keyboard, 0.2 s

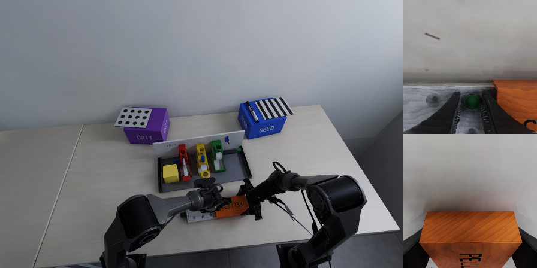R 142 857 293, -50 86 -7, 15 0 -99, 72. L 8 851 286, -3 98 18, 99 0 15, 22. Camera 874, -2 79 62, 100 3 0

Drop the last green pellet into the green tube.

R> r1 x29 L> d1 x5
